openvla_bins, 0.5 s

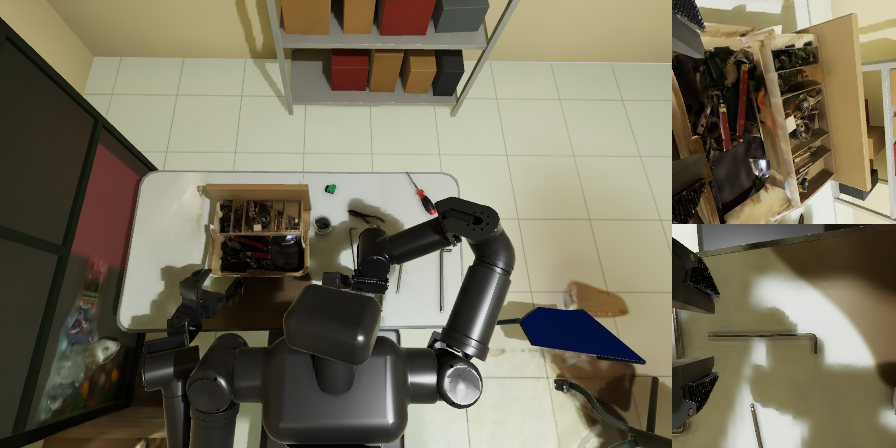R 83 227 1130, -2 30 95, 11 -95 30, 40. L -339 147 1048, 21 -53 82, 96 25 -9, 82. Camera 1223, 1 -32 -95

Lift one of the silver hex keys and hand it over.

125 130 132 125 129 122 118 128 128 128 128 128 128 255
